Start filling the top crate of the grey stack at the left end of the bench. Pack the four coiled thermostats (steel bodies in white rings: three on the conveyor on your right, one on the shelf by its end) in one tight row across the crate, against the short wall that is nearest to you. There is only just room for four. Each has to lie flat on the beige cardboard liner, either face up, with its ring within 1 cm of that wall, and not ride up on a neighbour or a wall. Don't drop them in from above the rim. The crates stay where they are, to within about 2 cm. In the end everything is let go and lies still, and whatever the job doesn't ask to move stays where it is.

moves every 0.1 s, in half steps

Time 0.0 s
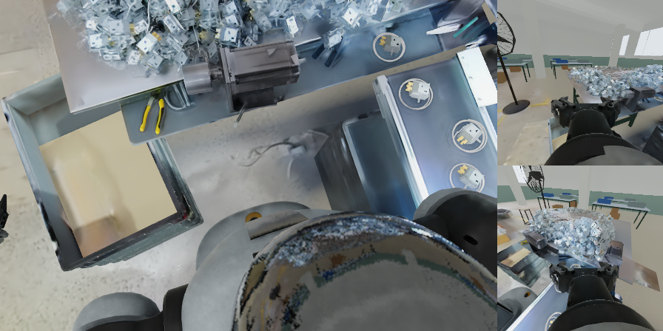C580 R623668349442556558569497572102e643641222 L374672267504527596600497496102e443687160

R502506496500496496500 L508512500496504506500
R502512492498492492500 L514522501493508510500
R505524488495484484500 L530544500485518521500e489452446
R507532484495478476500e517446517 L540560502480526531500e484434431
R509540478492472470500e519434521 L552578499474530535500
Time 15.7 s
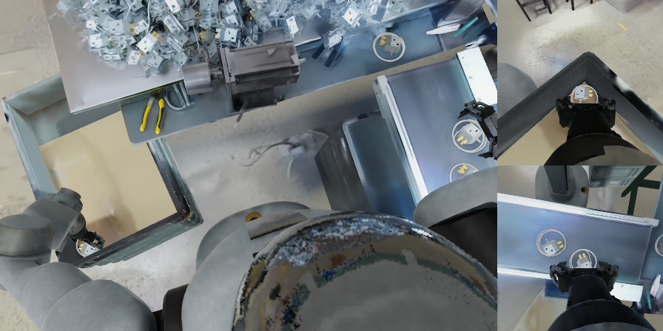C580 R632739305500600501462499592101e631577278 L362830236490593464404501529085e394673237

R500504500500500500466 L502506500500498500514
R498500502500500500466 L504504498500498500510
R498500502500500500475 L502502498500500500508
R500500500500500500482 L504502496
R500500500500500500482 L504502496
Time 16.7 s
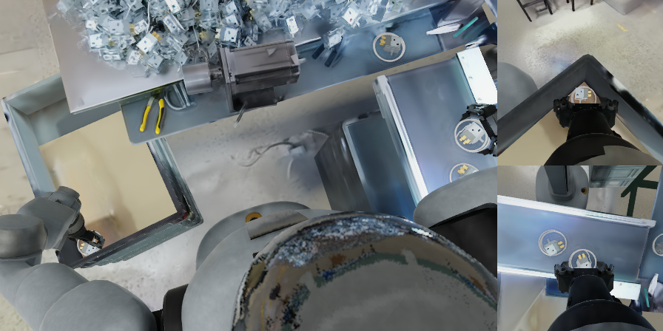C580 R632737305500600501462499592086e630575278 L362827237490593464404500528094e391670237

R474424495496504502490 L516428529e451420513
R433436490484514507490 L526402537
R399456479472526509490 L534386538
R373470483471528512490 L556380545507502486508
R371478483469530512490 L578382544511502475508
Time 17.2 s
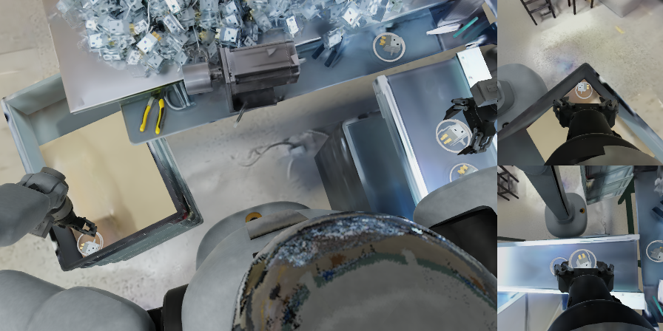C580 R612723301493598484480515597086e623566278 L365801247492594466404502528096e377645234

R365482481469530514490 L596390537514500467506e463400448
R365482481469532514490 L610398540520502459500e473414441
R369482479467532514490 L618404532524502453500
R369484481467532514490 L618410530526500453500
R369488481467532514490 L620414530525502451500
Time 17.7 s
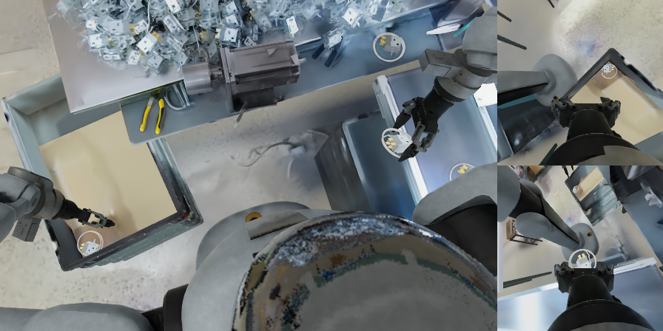C580 R574717294470586458509547588086e627578287 L395772257532594486412535532101e370625215

R369488479467532514490 L622416534525502449500
R369490479467534514490 L616416534525500451500
R369492477467534514490e504568540 L614414534527500450500
R371494477467532512490 L616414534527500450500
R370496475465532512490 L616416530525500451500
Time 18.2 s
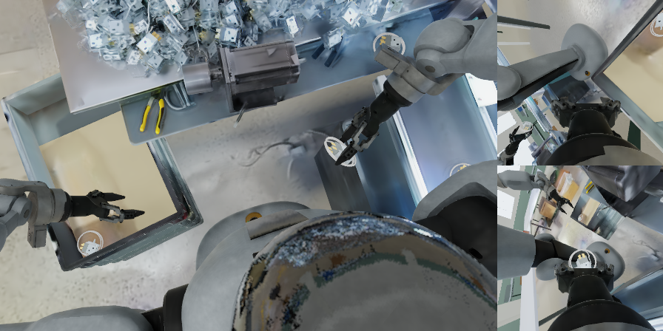C580 R539714289445565448527573563086e627595297 L426750266571570507435562545101e370623206

R370498475465532512490 L616416528525502451500
R374500473467532512490 L614416528525502451500
R372500471467532512490 L616416528525502451500e501534520
R372500467465532512490e447562561 L616418526523502451500e503544526
R380500466467528512490e447566555 L612420526523500451500
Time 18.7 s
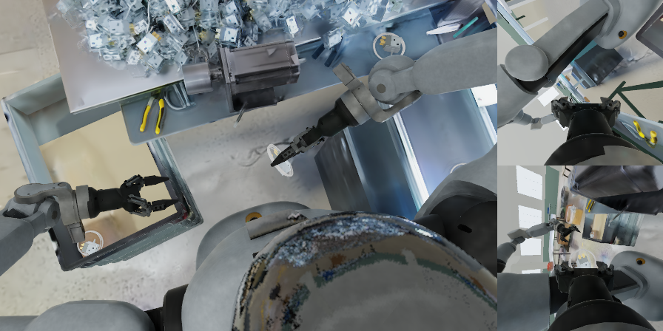C580 R504713284422542453533591526086e617609312 L456727274594528518467572562101e370629211

R388500468469526512490 L607422524524502453500
R407498475474522509490 L585440518518502463500
R425500478480518507490 L565454517514500471500
R447498485486512507490 L543468512509500479500
R463496484490506505490e457512526 L534476508507500486500
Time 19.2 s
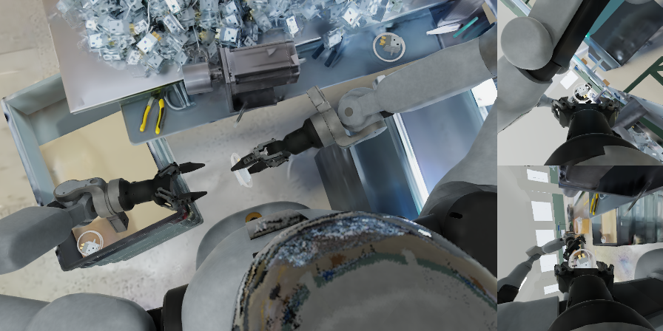C580 R485713280412528462529596503086e608622319 L474713278598497519488568572101e372639221

R480498495496504502490e467498520 L516488507504500492500e504518498
R496500494 L506496502e502512492
L498502502
L496502502
hold
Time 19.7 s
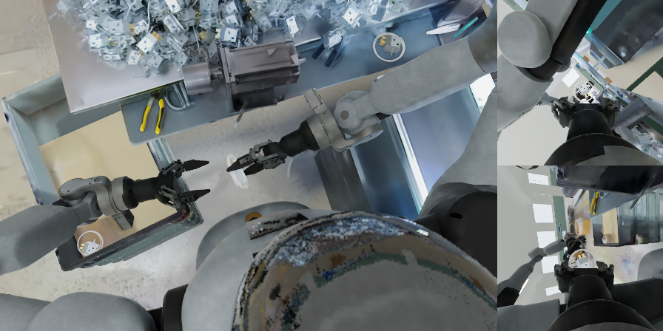C580 R483713280411527462528596502086e604622321 L476712279598494519490568573101e373642221

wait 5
L514502501
L526502503
L550498503
Re473486515 L564498505
Re467482518 L562494503
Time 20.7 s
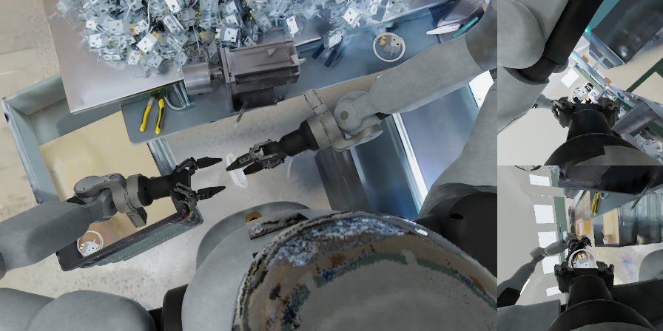C580 R483712280411527462528596502086e602621322 L485713280598495519489568572101e374644224

R502504496 L552494503e508522502
L538494504e506518496
L530492504
Re479488511 L518494503502500500466
Re479488511 L510496497502500500466
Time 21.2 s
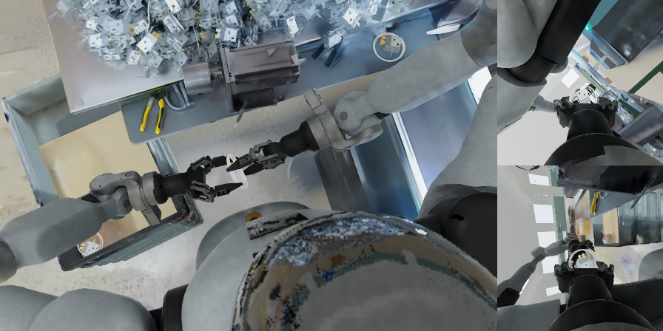C580 R483713280411527463528596502086e600619324 L492712281598495519490568573089e375648225

L504498500500500500475
L500498502500498500482
L500498502500498500481
L502500502500500500481
R500498500500500500517
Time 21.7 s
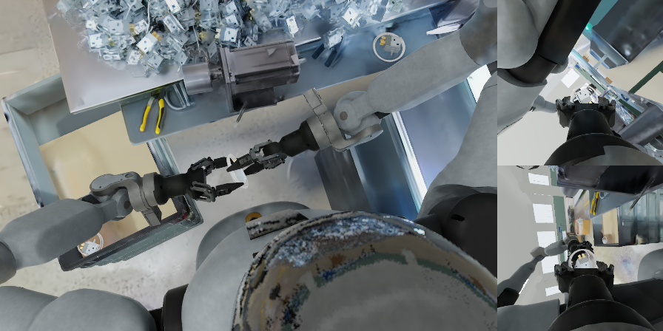C580 R483713280411527462528596502086e599619324 L492712281598495519489568573086e375648224

R500498500500500500517
R500498500500500500514
R500502504
R500502504
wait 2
R514498507 L484504493
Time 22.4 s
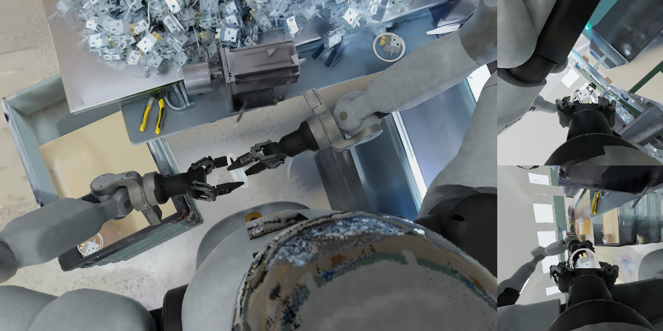C580 R483712280411527462528596502101e599617324 L492712281598494519490568573086e375647224

R527494513 L469508486
R559492517506494498500 L435530477494498508490
R583490516512488495500 L412546469491498515490
R603498513524480493500 L392570472482496533490
R614504502534470490500 L387584476474494545490e482440429
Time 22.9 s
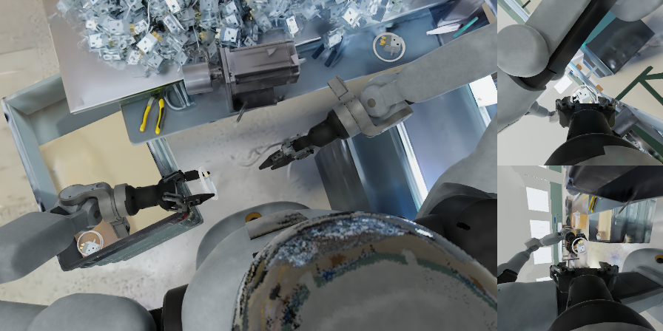C580 R503712281419536454531593519101e608606318 L472724275597514520476572565086e372639215

R618504500535466488500 L385580478475494549490e488444427
R618502500535466488500 L391578476474496547490
R618502498535466488500e547434439 L393576480474494547490
R618502496533468488500e547438435 L391578480475494549490
R614502498535468488500 L391578478473496550490
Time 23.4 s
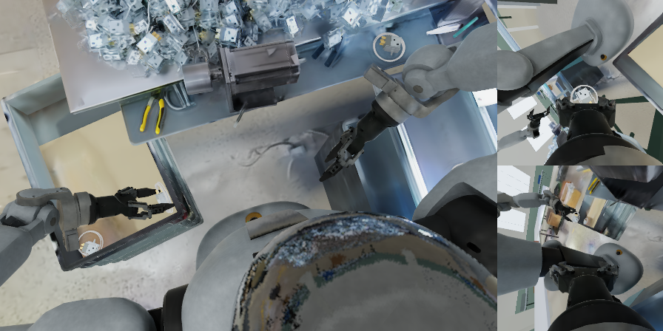C580 R536714279442561447528577558101e617588305 L441747268578560515440567544086e370628203

R616502496535466488500 L391578478472496548490
R618502494535466488500 L389576480474496547490
R622504494535466488500e507432438 L385580478475496549490
R624504491535466488500e501432438 L385580480475496549490
R622504492533466488500 L387580480475496549490e501532524
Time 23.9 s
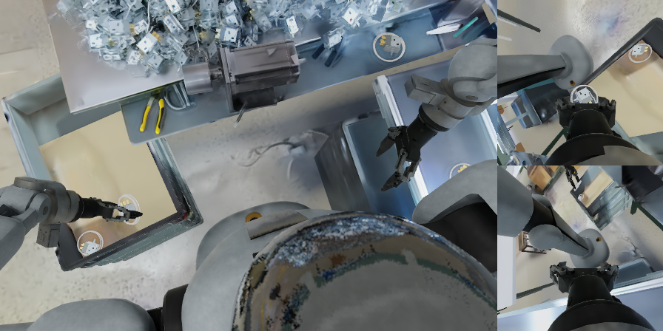C580 R569717278467584456510550586101e618570291 L412769262543590497413542527086e371629205

R626504489533466486500 L387584480475496549490e504542534
R628504489533468488500 L389586476472496548490
R625504485531468488500 L399590475474496543490
R627506485531470488500 L405596475478496541490
R623508483529470488500 L426598472482496533490
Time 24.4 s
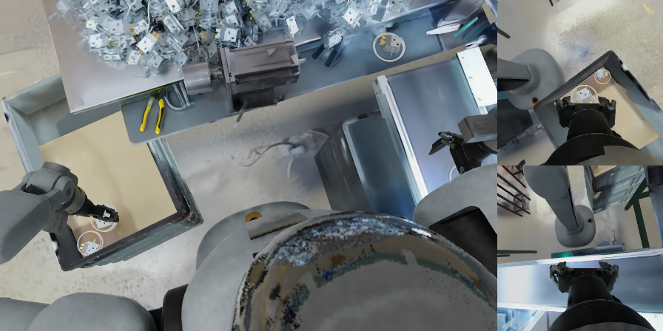C580 R603719277488597478483520597101e613557281 L387792257505597478402510518086e374643220

R621510484529472488500 L441594475485498525490
R600522491526476491500e523506477 L463598476491498517490e536562568
R586534493522480491500 L481602477495498510490e541564564
R558550503516486495500 L487592481496500506490
R540558504510490495500 L491582484
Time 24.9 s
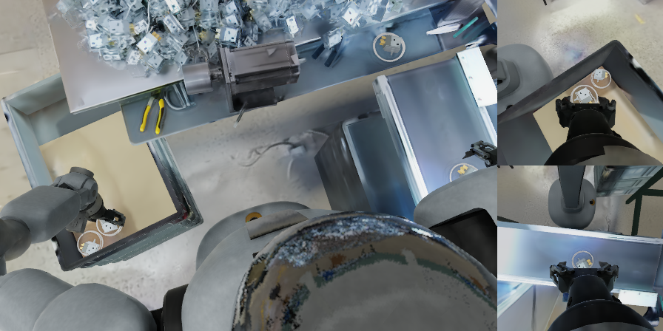C580 R626728277499600498464502593101e618561277 L383817253497596472401502516086e383659234

R522546507508492498500 L489560483
R512532501504496500500 L489540487
R508516500 L490518493e513510517
R504506500 L494506494e505500514
L492500498
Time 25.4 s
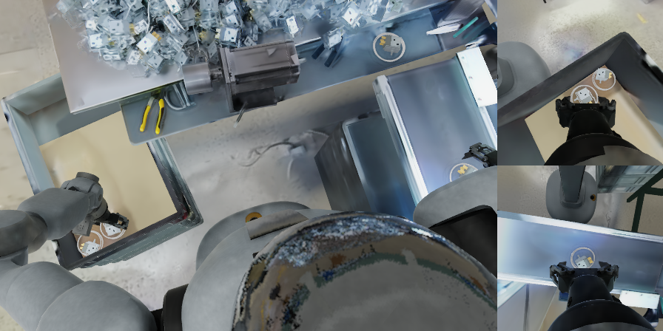C580 R629733278500600501462499592101e623567278 L383824251496596472401501516086e388665238

L494500500
hold
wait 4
R498506500 L499510488
R496510500 L499518478
R496514500 L500522470
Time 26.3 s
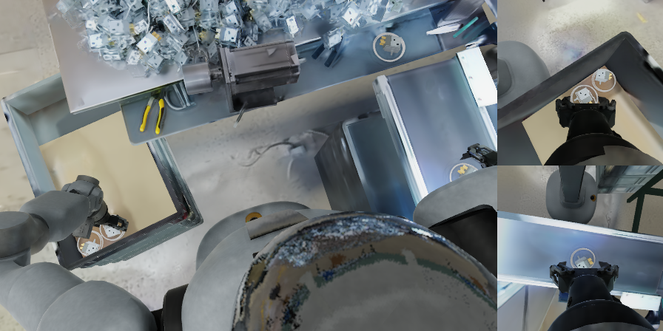C580 R628734278499600501462499592101e624568278 L382826250496596472401500516086e388666238

R496518500 L501524472
R496520500 L501520482
R498520500 L499514486e511508513
R500516500 L498510494e509504518
R500510500 L498506498
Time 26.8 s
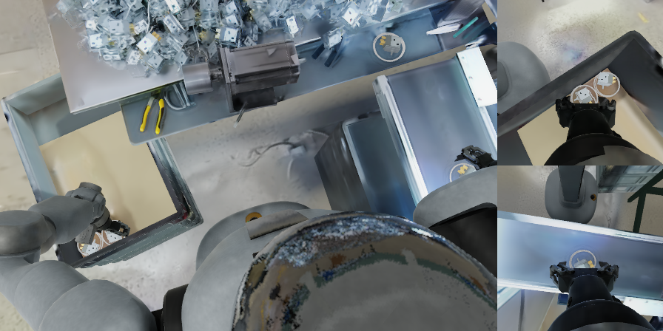C580 R627739278499600501462499592101e627572279 L382830245496596472401500516086e391669239

R500504500500500500466 L500502502500500500514
R502502500500500500466 L502502500500500500510
R502500500500500498475 L502500500500500498508
R500500500500500498484
R500500498500500500484
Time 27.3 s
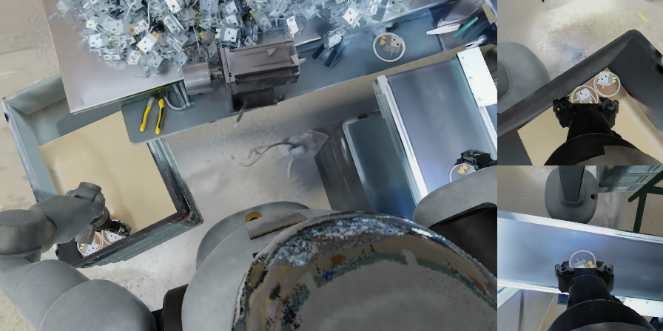C580 R627739278500600501461499592083e628573279 L382830245496596472401501517095e391669239

R502500498500500500484
R502500500
R500486498 L500484504
R498472498 L502468508
R488444499500502500490 L505446514
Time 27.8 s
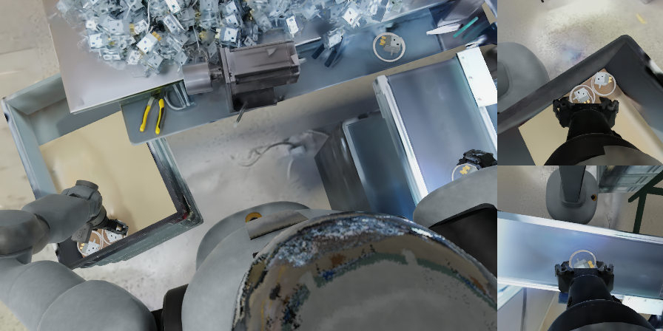C580 R627735277500600500462500592083e625569279 L381825247495596472401500516095e387664238

R478424499498504502490 L513432517
R438434499486516505490 L507406526
R406454501474526507490 L503390526e451406489
R374468509471528514490 L520380531505502490506e451396475
R372474511471530514490 L544376528509502479506
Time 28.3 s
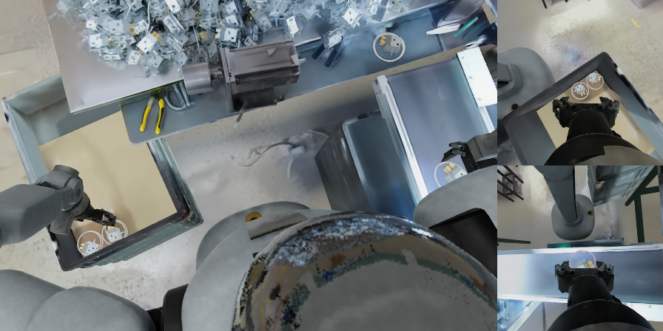C580 R606722276491598481483517597083e617560278 L380799254499597474401503516098e376643232

R368478509469530514490e501518528 L573382524514504467505
R368482509469530514490e512532533 L594390529522506459500
R372484509469530514490 L610400526526506453500
R372486509469532514490 L612406526526504453500
R372488509469532514490 L611412524526504453500
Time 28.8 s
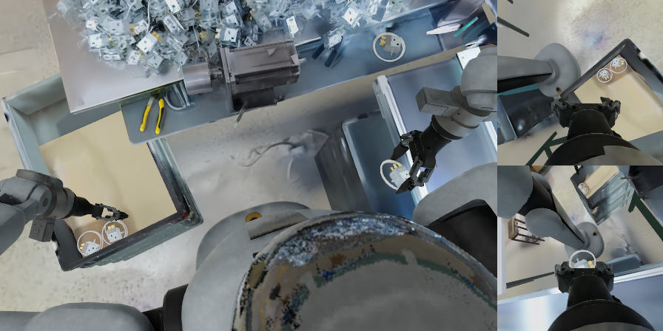C580 R571717276470586458509546588083e621570286 L404772261535593494410536525101e370626213

R372490507467532514490 L612414526527506450500
R372492507467534514490 L607414524527506450500
R372494507467534514490 L604414527528504452500
R370494505467534514490e516596541 L603414525526504453500
R372496505467534514490 L607414522526506453500
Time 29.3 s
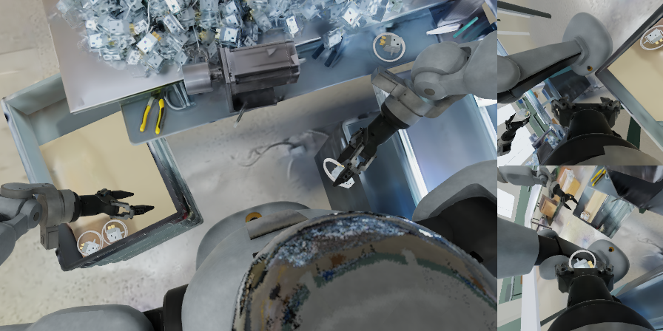C580 R540714278448568448526571566083e627590295 L429751268570571511431561539101e370623204

R372498503467534514490 L605416522526506453500
R374502501465534512490 L607416522526506453500
R376502499465532512490 L603416521526504453500e501532524
R378502498467532512490 L601416521526504453500e504542530
R386502496469530512490 L595422519524504455500
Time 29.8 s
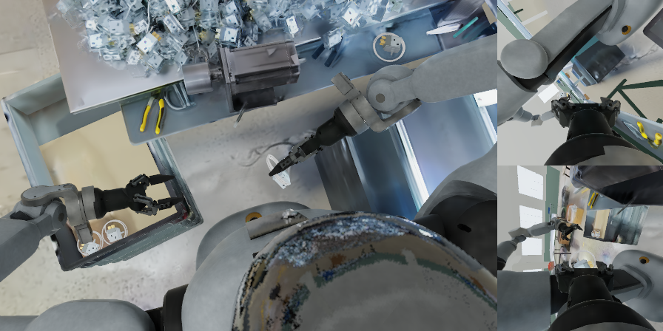C580 R506713280423543452532590529083e618608311 L456728274593530521464572559101e370629209

R394502494470526510490 L591426521524506457500
R414502495476520507490 L571444514518504465500
R430500496482516507490 L555458511515502473500
R450500499486512505490 L538470508511502481500
R464500496490508505490 L532474508507502486500e508528508
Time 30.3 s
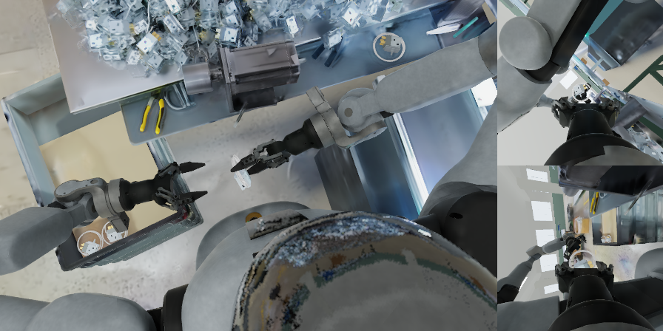C580 R485713280412528461529596503083e607622319 L474713278598497519488568572101e372640220

R482500499496504502490e471500518 L514486505504500492500e504518496
R494500496e477490515 L504496500
hold
hold
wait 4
L514500501
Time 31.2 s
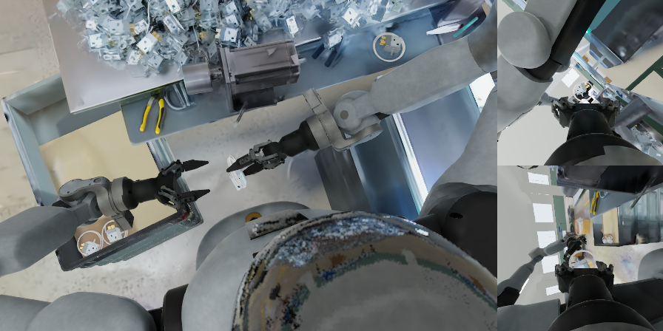C580 R483713280412527462528596502083e604622322 L476712279598495520489568573101e373642220

L526500503
L548496503
Re475484513 L562496505
Re469482516 L562494503
L552492501
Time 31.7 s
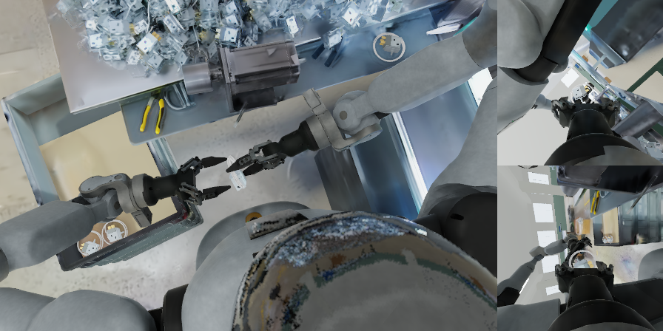C580 R483713279412527462528596502083e601620323 L488712281598495520489568573101e374645224

L538494502e506516498
L530494500e504516494
Re479488511 L516496503500500500466
Re479488511 L508496500500500500466
L504496500500500500475
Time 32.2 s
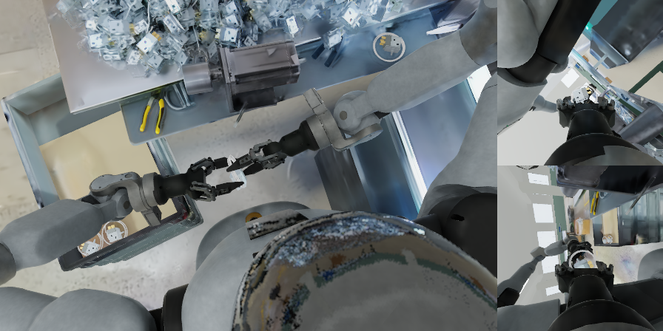C580 R483713280411527462528596502083e599619324 L492712281598495519489568573082e375648224

L502498502500500500486
L502498502500500500486
L502498502500500500485
R500498500500500500519
R500498500500500500519
R500500500500500500515
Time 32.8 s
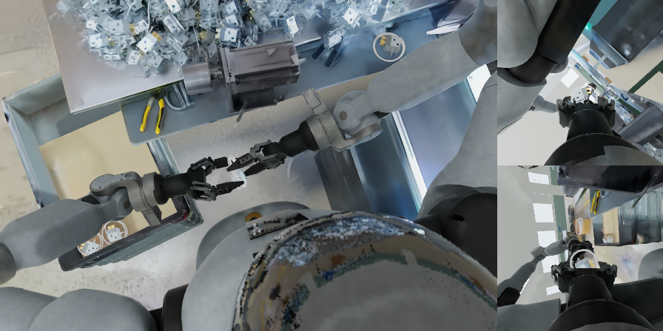C580 R483712279412527462528596502099e598619324 L492712281598495520489568573082e375648224

R500502502500500500505
R500502504
R502504504
hold
R514496505 L484504493
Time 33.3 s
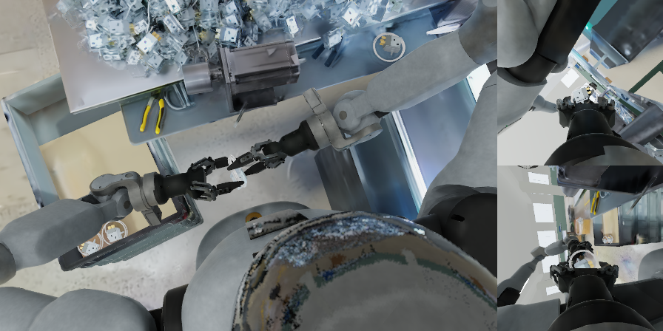C580 R483713280412527462528596502101e599617324 L492711281598494519490568573082e375647223

R527492511 L469508486
R554490529506504496500 L435534481494498508490
R576490540509504489500 L412552473489498517490
R597498553519508479500 L401574477482496535490
R607504562526510471500 L405586485476494547490e485446439
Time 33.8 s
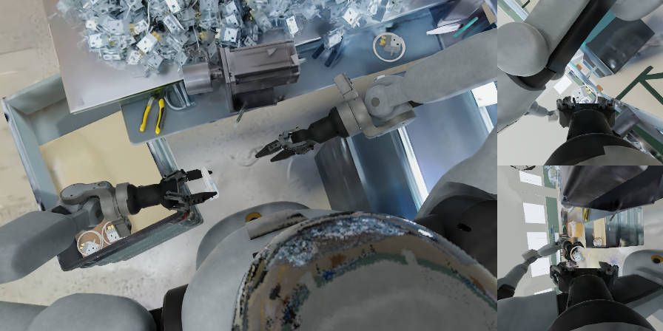C580 R502713289415541468540591510101e612605314 L474724276597514520476572565082e372639215

R612500564526512469500 L409582489474494547490e489452441
R612500566528512468500 L413578489472494548490
R612502566528512468500e567432396 L409580489474494547490
R610502566528510470500e545434409 L411576491476496547490
R606500570529510472500 L411580487473496550490
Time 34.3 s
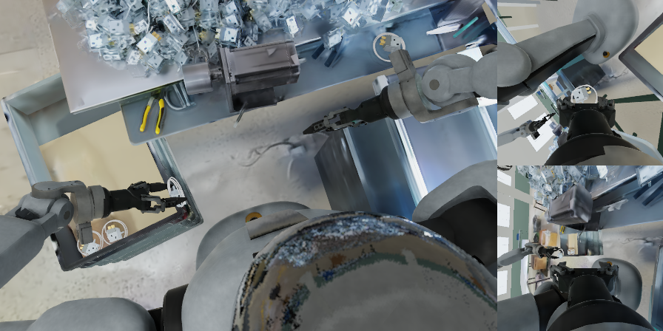C580 R532715306429570490566571526101e627585293 L450746272579560515441567545082e370630206

R610506572528510468500 L411578489474496547490
R612510570528510468500 L411578489474496547490
R612512570526510471500 L409580489475496549490
R610514572524510471500 L411578491474496547490
R610516578524508471500 L411578491474494547490
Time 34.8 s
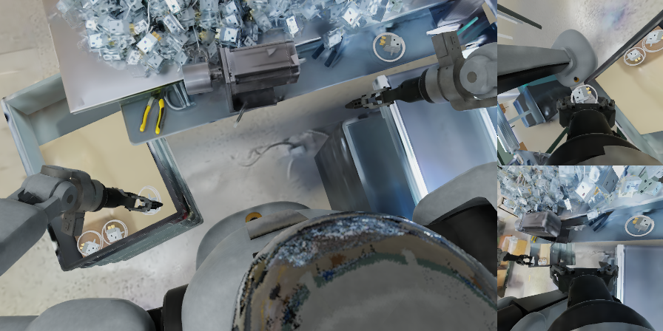C580 R561719325451586514584543533101e623571286 L426768268544590498414543528082e371632211

R606518580523508473500 L405586489475494549490e509544550
R607520582523508473500 L405590487472496548490e513556563
R605522583523508475500e510512499 L413598483472496544490
R602524581521508475500e514520503 L415602484476496543490
R578532578519508479500 L427602480480496537490
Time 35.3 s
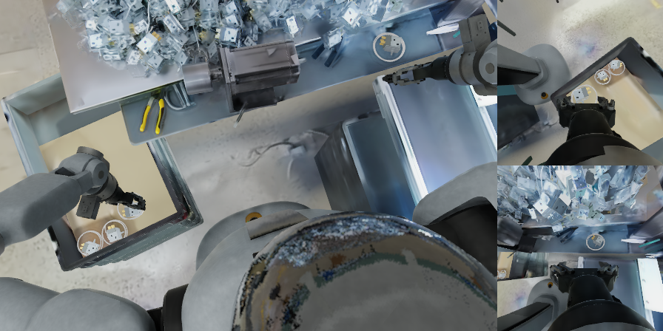C580 R587724346474590535593514533101e623573287 L407792265506597477402511518082e376645231

R556540577517506481500 L441598481486496529490
R526552569511504487500 L463600480491498517490e548558566
R505558566508502492500 L481604479495498510490e551558561
R493556556506502494500 L481592483496500508490
R491552549506502496500 L485584485
